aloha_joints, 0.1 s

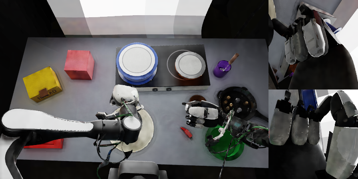R joints -80 -62 73 -19 66 92, 342 -172 179, 42 59 69, -46 -51 72, 0, tips 44 84 62, 45 58 67, 26 75 5, 39 74 -10, 51 73 -28. L joints 24 -87 49 75 84 -22, 365 62 73, -11 -8 -99, 99 11 -12, 9, tips 20 -89 74, 20 -53 75, 18 -73 13, 35 -73 3, 51 -72 -7. Camera 150 -8 870, 36 4 -93, 2 -100 -4
[0.420, -1.525, 0.857, 1.307, 1.470, -0.388, 0.10, 0.020, -0.089, 0.074, 0.020, -0.053, 0.075, 0.018, -0.073, 0.013, 0.035, -0.073, 0.003, 0.051, -0.072, -0.007, -1.395, -1.084, 1.280, -0.327, 1.146, 1.598, 0.00, 0.044, 0.084, 0.062, 0.045, 0.058, 0.067, 0.026, 0.075, 0.005, 0.039, 0.074, -0.010, 0.051, 0.073, -0.028]

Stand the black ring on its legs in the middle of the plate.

[0.434, -1.571, 0.864, 1.338, 1.489, -0.346, 0.00, 0.020, -0.089, 0.074, 0.020, -0.053, 0.075, 0.018, -0.073, 0.013, 0.035, -0.073, 0.003, 0.051, -0.072, -0.007, -1.395, -1.084, 1.280, -0.327, 1.145, 1.598, 0.00, 0.044, 0.084, 0.062, 0.045, 0.058, 0.067, 0.026, 0.075, 0.005, 0.039, 0.074, -0.010, 0.051, 0.073, -0.028]
